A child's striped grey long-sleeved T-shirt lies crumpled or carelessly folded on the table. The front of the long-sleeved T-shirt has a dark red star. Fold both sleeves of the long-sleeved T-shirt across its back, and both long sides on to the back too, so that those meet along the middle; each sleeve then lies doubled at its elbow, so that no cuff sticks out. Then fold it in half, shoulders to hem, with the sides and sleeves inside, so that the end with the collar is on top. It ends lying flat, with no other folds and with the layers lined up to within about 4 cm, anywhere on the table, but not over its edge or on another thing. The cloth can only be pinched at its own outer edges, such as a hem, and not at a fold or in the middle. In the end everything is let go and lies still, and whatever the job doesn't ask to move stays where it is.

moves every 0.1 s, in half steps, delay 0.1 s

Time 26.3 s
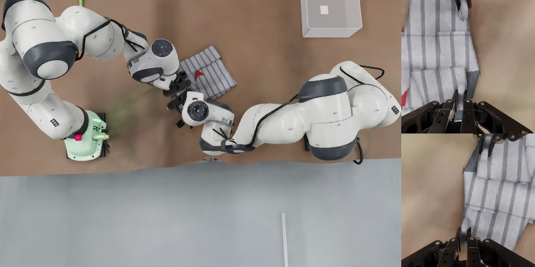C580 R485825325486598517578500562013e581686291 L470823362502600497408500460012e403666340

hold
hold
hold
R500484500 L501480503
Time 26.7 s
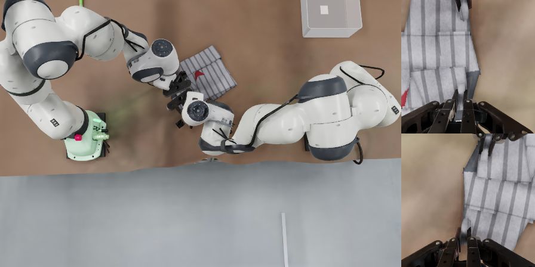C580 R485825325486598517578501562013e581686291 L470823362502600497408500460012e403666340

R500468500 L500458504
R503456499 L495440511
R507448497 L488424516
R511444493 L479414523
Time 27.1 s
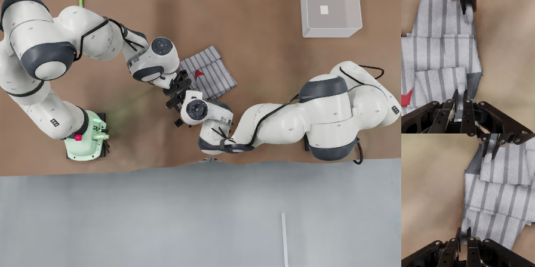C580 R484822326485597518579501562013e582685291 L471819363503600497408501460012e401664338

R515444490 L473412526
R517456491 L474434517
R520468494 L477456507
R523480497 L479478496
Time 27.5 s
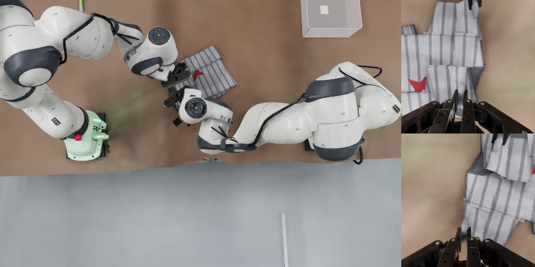C580 R482817325484597517579502562013e584683291 L471810367503600497408502460012e395661333

R524486498 L479490492
R524486498 L479492492
R524486498 L481492493
R522486499 L484490495
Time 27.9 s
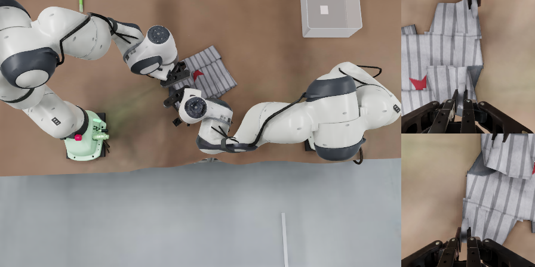C580 R483816325485597517578502562012e584683291 L470809367503600497408501460012e394661332

R520490498 L488490497
R514494499 L491490499
R510498499 L496494500
hold
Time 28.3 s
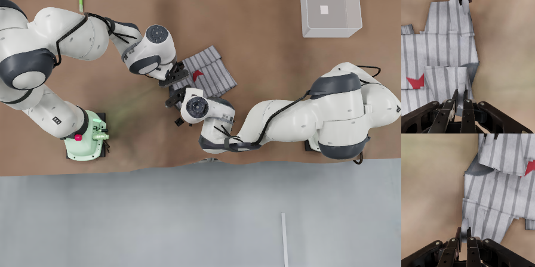C580 R486814325486598516578501563012e586681292 L468808366502600497408500460012e393660331

hold
R495502501
R495502501 L503502499
R493502503 L503502499
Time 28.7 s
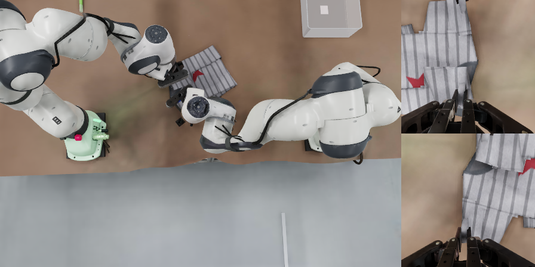C580 R486814325486598516578501562012e587680292 L468808366502600497408500460012e392660331

R493502503 L503502499
R493502503 L503502499
R493502503 L503502499
R493502503 L503502499
R493502503 L503502499
R493502503 L503502499
R495502501 L503502499
R495502501 L503502499
R495502501 L503502499
R495502501 L503502499
R502464492500496500490 L499466502500498500490
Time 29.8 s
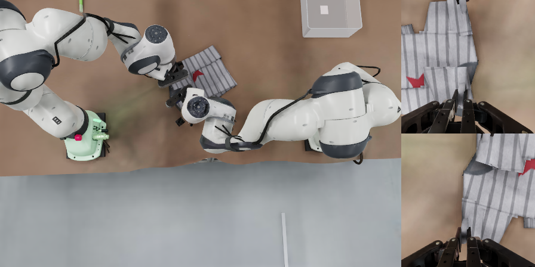C580 R486814325486598517578501562012e587680291 L468808366502600497408500460012e391659330

R511426486501494498490 L492428505501494498490
R525390473501488498490 L485390502501486498490
R543368460496486495490 L478362501504480498490
R564360452492480493490 L467348492507474497490
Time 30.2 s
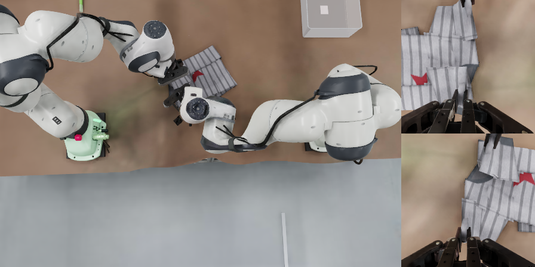C580 R484802325484596522575498566012e593675292 L467798366502600494411500455012e386658323

R583362452490476489490 L461346483509468496490
R596370453488472488490 L455352470509460496490
R596388450486474489490 L450360463510456495490
R589432453482478487490 L459404471509466496490
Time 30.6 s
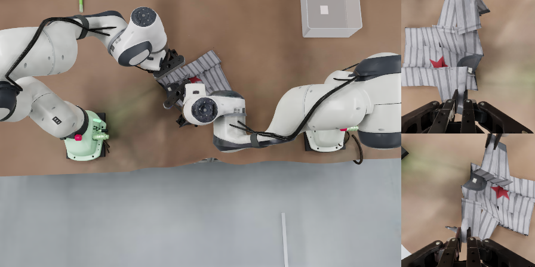C580 R489776322481594527566492575012e608665303 L464776363505600496419501442012e372657307

R594456445478476482490 L458406461509466496490
R579486450475480483490e528492748 L469442470507474497490
R576452448475474487490 L468426460507468497490
R574412451482470491490 L467408447509460496490
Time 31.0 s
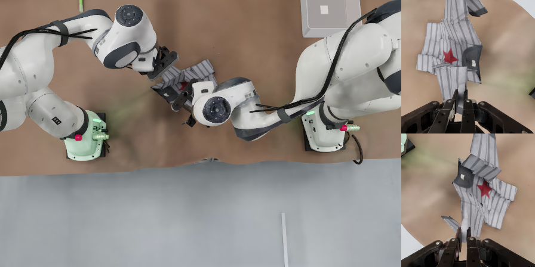C580 R498769318485596523558490580012e616659331 L460765358506600499427504432012e360660294

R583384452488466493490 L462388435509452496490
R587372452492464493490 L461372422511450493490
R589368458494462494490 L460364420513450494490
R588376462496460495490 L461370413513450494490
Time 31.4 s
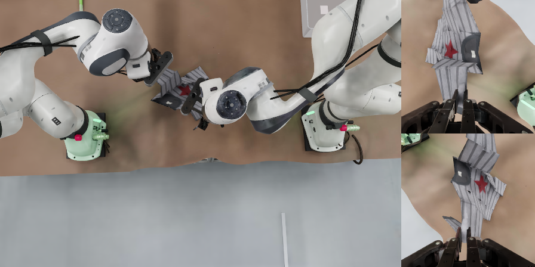C580 R508752312485597519546489588012e624661350 L455750346506600502443505418012e350667282

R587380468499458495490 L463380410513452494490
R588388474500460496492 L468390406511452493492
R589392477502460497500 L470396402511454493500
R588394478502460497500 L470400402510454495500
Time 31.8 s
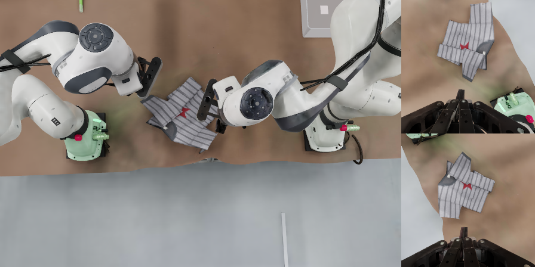C580 R519736306485597518531487594001e629664360 L450734331506600508462509408000e340676271

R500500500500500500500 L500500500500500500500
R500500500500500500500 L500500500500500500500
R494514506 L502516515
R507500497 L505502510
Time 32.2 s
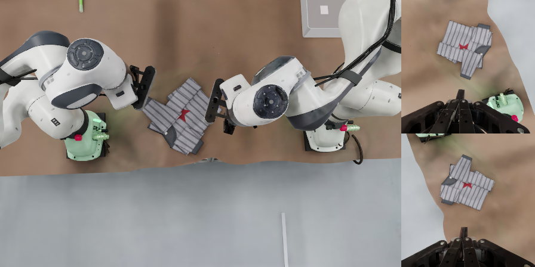C580 R521734306485597518529487595001e631666362 L448731326504599509465510407000e337681268

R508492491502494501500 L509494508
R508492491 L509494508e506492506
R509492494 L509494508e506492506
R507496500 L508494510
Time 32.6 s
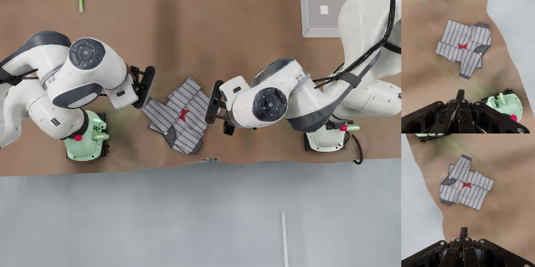C580 R521733304483597518528487595001e631665361 L448732325505599509465510407000e337681268

R507500504 L508494510
R505502508 L508494510
R506502506 L506494509
R505504503 L505496508
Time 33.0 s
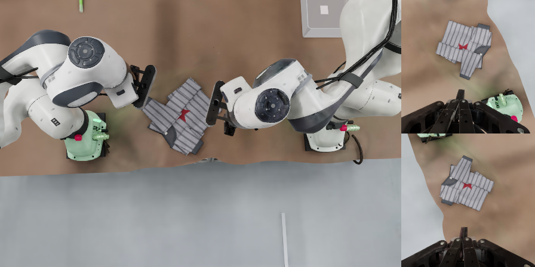C580 R521732305483597518527487595001e631665361 L448731326505599509466510407000e337680268

R507504500 L502496504
R505502499 L501496503
R504502498 L502496501
L499496502
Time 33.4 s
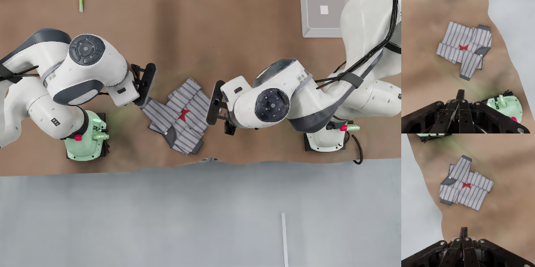C580 R522733305483597519527486595001e632665361 L449731326506600508467509406000e338680269

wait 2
L496500502
L496500502
R500502496498498496500e496500502 L496500502
R499514490497496493500e488500500 L496500502
R496530479493490489500e473500498
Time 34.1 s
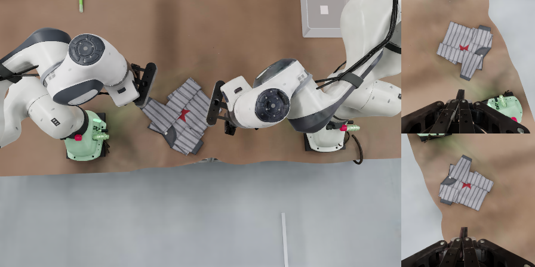C580 R522733305484597519526486596001e631665361 L449731327506599508467510406000e338680269

R492552467491482483500e456500495
R485572451489476479500e437500488
R480588441488472474500e423498477
R476600436489468472500e413496462
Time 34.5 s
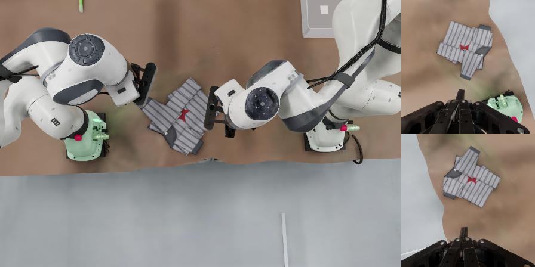C580 R522742301492599512514489599001e626666362 L449731327506599509467510406000e338680269

R473604437489466472500e410492448
R468602441492464474500e411490434
R463598445493464477500e414490422
R456592452495464481500e420488412
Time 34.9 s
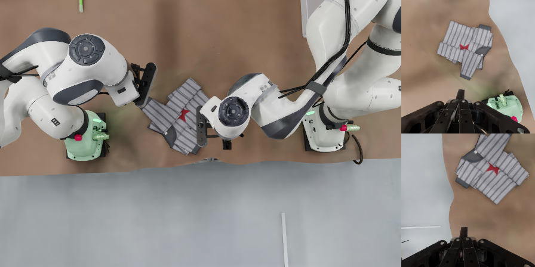C580 R521760292506600503493498600001e614667358 L449731327505599509467510406000e338680269

R451584461497466486500e428486403
R447572472498466492500e441484397
R442558484499468497500e455482393
R437544492502470504500e469482393
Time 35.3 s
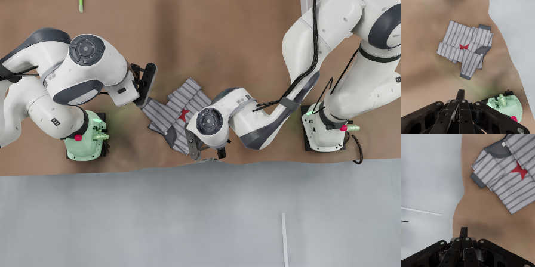C580 R517775287515599498474506596001e603667350 L449731327505599509467510406000e338680269

R432528501504470509500e481480393
R430510504504472512500e492478397
R427492509504474516500e502478403
R427476512505476519500e513478412
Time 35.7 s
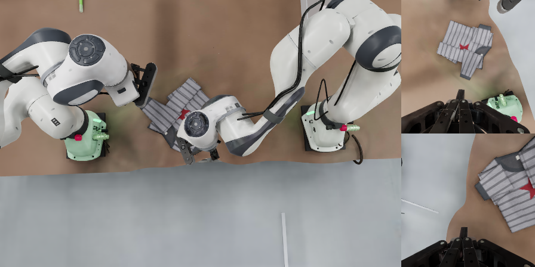C580 R509782287513599497459508591001e598667340 L449731327505599509467510406000e338680269

R432466512505478522500e519478423
R440460510506480520500e523480432
R449458507505484519500e524482442
R460458504502488515500e524484453
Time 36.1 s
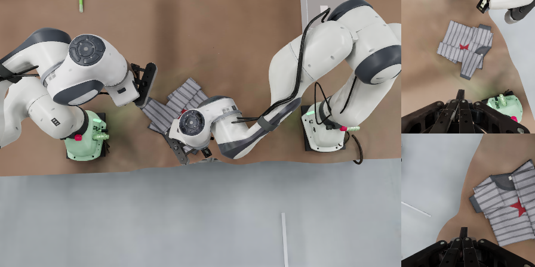C580 R501781288506600498450504587001e598665333 L449731327505599509467510406000e338680269

R470464503503492511500e521488466
R482470503502496508500e518490474
R488476500503498507500
R492480498
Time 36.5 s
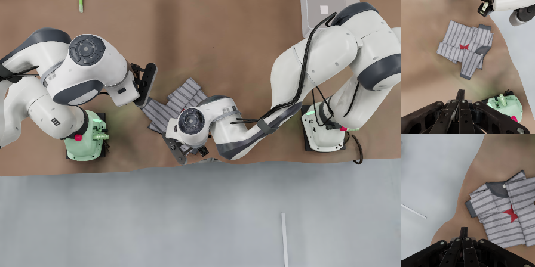C580 R497778289502600499446502584001e599664329 L449731327505599509467510406000e338680269

R493482496
R493482496
R495482497
R497482498
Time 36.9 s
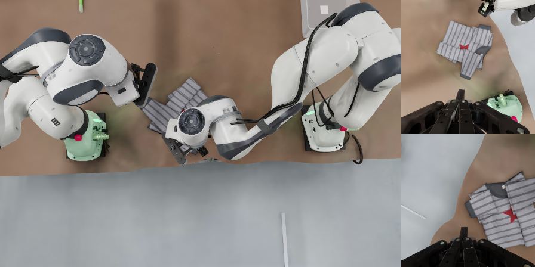C580 R496778289501600499446501584001e600664328 L449731327505599509467510406000e338680269

R498486499
R500492500
hold
R502506501
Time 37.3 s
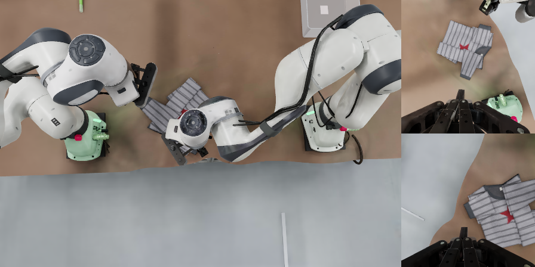C580 R496775289499600500446499584001e601663327 L449731327505599509467510406000e338680269

R503508502
R503508499
R504508498
R504506498
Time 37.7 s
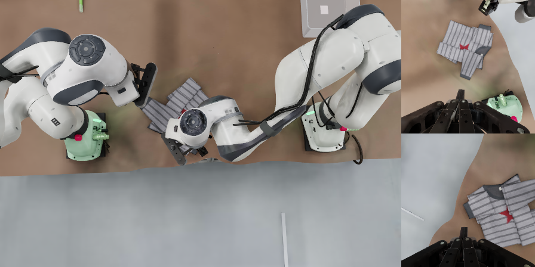C580 R496775289499600501446499584001e601663327 L449731327505599509467510406000e338680269

R504506498
R502506497
R501504498
hold
hold
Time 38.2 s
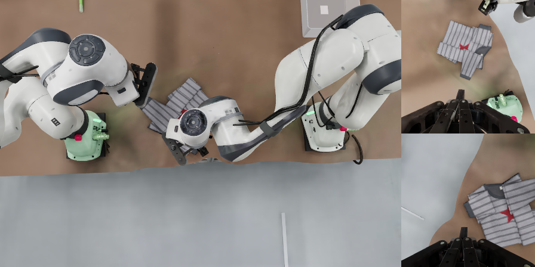C580 R496776289500600501446499584001e601663327 L449731327505599509467510406000e338680269

hold
hold
R498512499500494500534 L497530501499506502534
R498524499500490500534 L495560504499510502534
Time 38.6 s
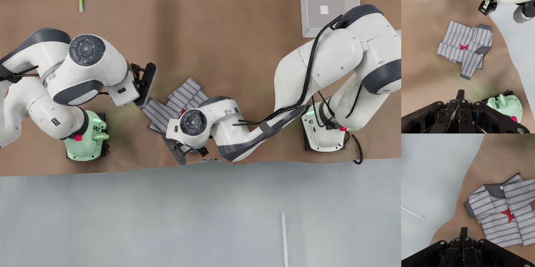C580 R496776289500600500446500584003e601664327 L449731327505599509467510406002e338680269

R497534498500486500532 L492586505498516503532
R496542500499484502518 L495606509497518501519
R493546500501484503505 L497614505496518500506
R492546505502482504500 L499616497494520499500
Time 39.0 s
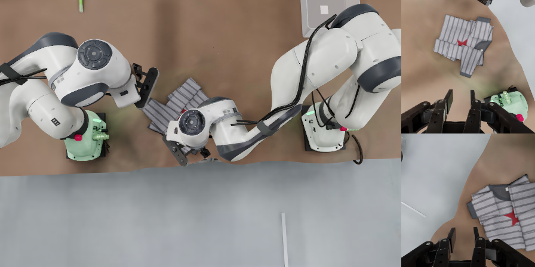C580 R497781288502600498441503580035e598665328 L446742329501600510460509409034e338680269

R489546510504482505500 L501616494492520498500
R488546512506482506500 L503614490492520498500
R488546512506482506500 L503614490492520498500
R488546512506480506500 L502614489492520498500
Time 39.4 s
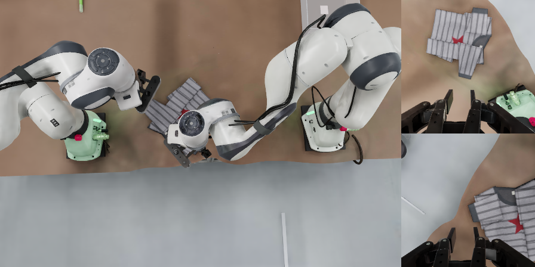C580 R497787287503600497435504575035e595667331 L445757331501600509451508413034e338678271

R488546509506480506500 L501614491491520499500
R488546509506480506500 L499614490491520499500
R489546507506482506500 L499614490491518499500
R489546507506482506500 L499616490491518499500
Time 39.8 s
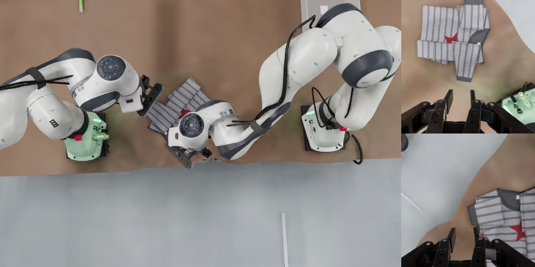C580 R497793288503600497428504570035e591669332 L444771332500600507443506418034e341674274

R490546508506480506500 L497614489491518499500
R490546508506480506500 L496616488491518499500
R489546510506480506500 L496616488491518499500
R489544507506482506500 L494610487493518500500
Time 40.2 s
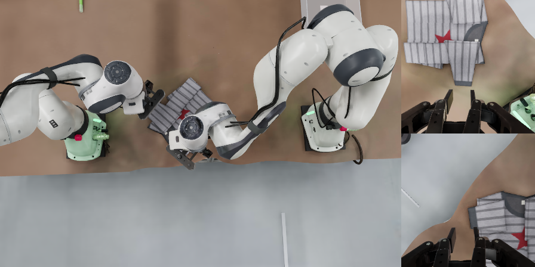C580 R497799288503600498423504563035e588672334 L444786333499600506436504423034e348668280

R489534507505486508500 L495586485493512500500
R489528507505488508500 L495576485493510500500
R489524507505488508500 L496566488493508500500
R490522508506488506500 L494562491494508499500
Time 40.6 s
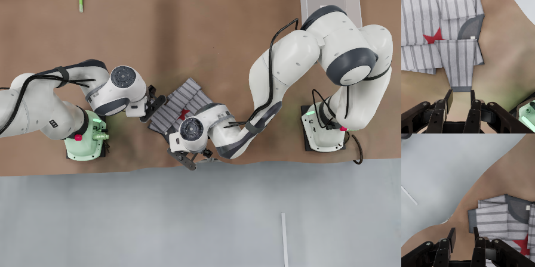C580 R497804288503600497420504560035e585674335 L444796332498600504431501428034e356662287

R490520508506488506500 L491556495496506500500
R490518508506490506500 L490550497497504498500
R489516507505492508500 L489544498498504499500
R489514507505492508500 L491540499
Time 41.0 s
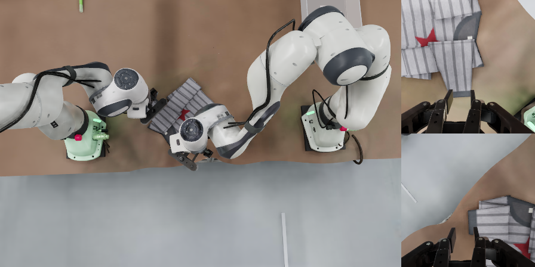C580 R497806288503600498418504557035e584675335 L444801332498600502429500430034e363660292

R489514507505492508500 L488536500498504499500
R490514508506492506500 L487536502
R490514508506492506500 L487534502e534494514
R491510506506494506500 L487530502e527496509
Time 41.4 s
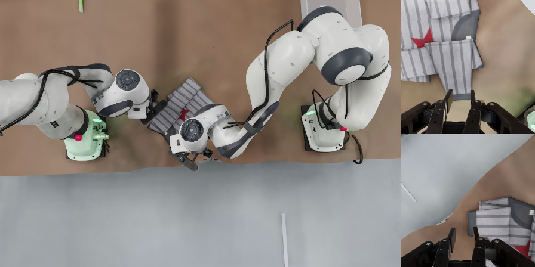C580 R497807288503600498417504555035e583675336 L444804332498600502427500431034e366659294

R489508507506494506500 L487524502
R489506507505494508500 L490518501
R489504507505496508500 L491514499
R489504507505496508500 L491514499
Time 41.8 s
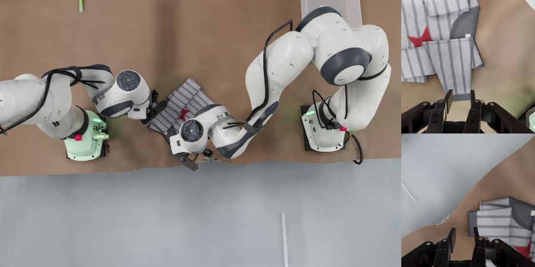C580 R497808288503600498416503554035e583676336 L443806332497600502427499432034e368659295

R492504505504498505500 L491514499
R498504503 L491512499
L493510500
L496506500
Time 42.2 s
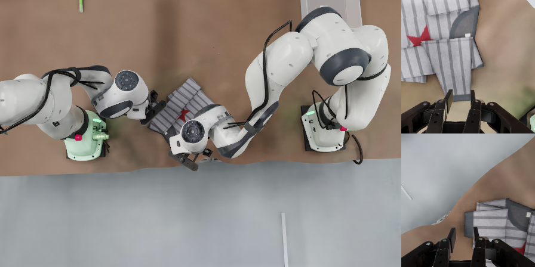C580 R496808288501600500415501553035e583676335 L442807332498600502427500431034e369658295

hold
hold
hold
hold
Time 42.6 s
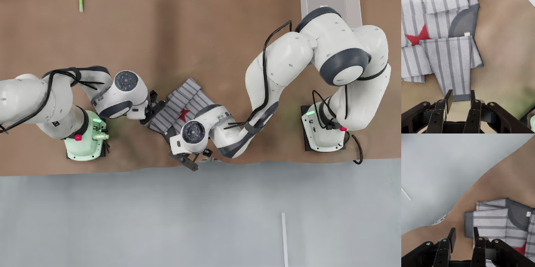C580 R496808288501600500416501554035e583676335 L442808332498600502427500431034e370658296

R500514500 L499516495502502501500
R501532498 L497534489
R502546497 L495552485502500504500
R503556495 L493560484503498507500
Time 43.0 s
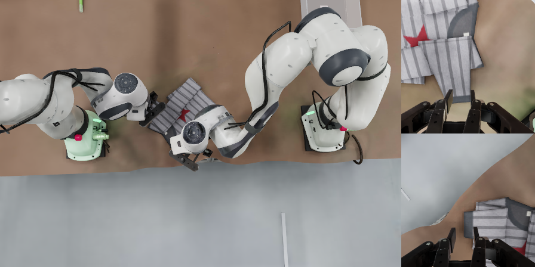C580 R496810289500600501416500554035e582676335 L442810331499600503426501433034e372658297

R501544494 L497548486501496505500
R500538496 L498542487500496504500
R498530496 L502538489
R495520497 L503526495
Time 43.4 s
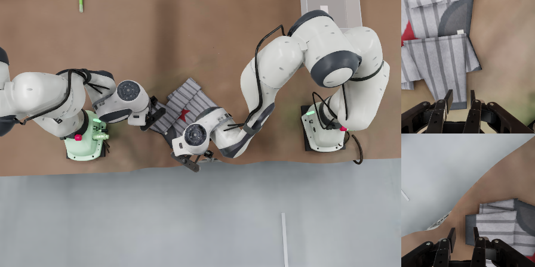C580 R497818288500600500416500554035e579680336 L441817330497600505425501433034e382657304

R495518497 L503524495
R494518499 L504522498
R492518498 L504522498
R492520498 L504524498497494501500
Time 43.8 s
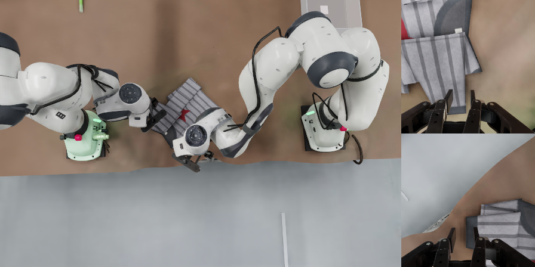C580 R498820288500600500416500554035e577681336 L441821330496600506425501434034e387658311

R492518498 L505520496497494501500
R492518498 L506520494496492500500
R489518498 L511518493494494499500
R489516498 L513518494494494499500e516516608
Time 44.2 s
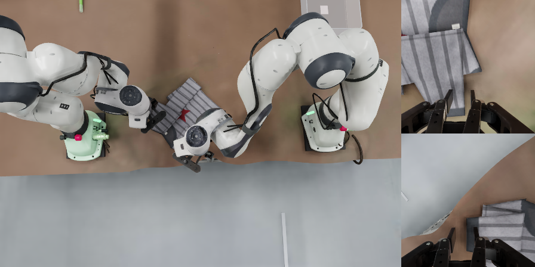C580 R498823288500600500415500553035e576682336 L440823330496600507425502434034e390658320

R489510498 L508516495495494501500
R488506497 L505510499498494503500
R487502499 L502506504502496504500
R487502499 L503502511507498504500
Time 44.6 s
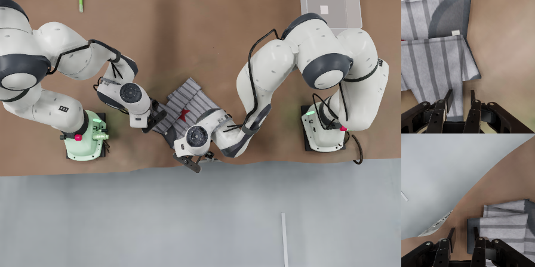C580 R498824288501600500415501553035e576683336 L441825327498600501426499432034e391660331

R487500499 L501500514509498505500
R488502497 L502500513507498504500
R492502498 L502500508
R496502500 L500500504
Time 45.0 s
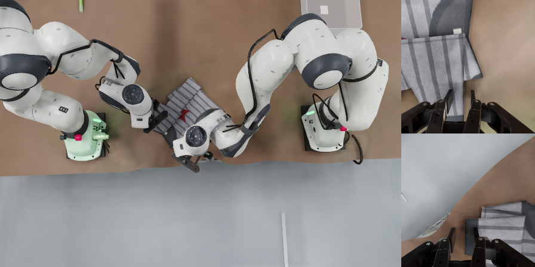C580 R497824288500600499416500554035e575683336 L442825329496600504427500432034e392660332

hold
hold
R502498504
R503498502
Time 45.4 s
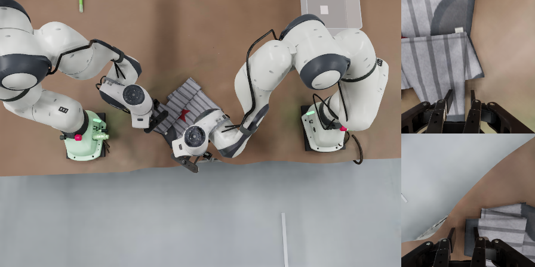C580 R496825288500600499416501554035e575684336 L442825329495600504427500432034e392660331

R503498502
hold
hold
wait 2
R502498501500498500466 L498500499500500500466
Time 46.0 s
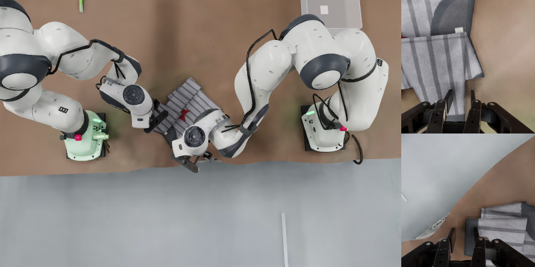C580 R496825288501600500416501554035e575684336 L442825329495600504427500432034e392660331

R499498502500498500466 L498500499500500500466
R499498502500500500468 L498500499500500500468
R498498503500500500485 L498500499500500500485
R496498502500500500488 L498500499500500500488
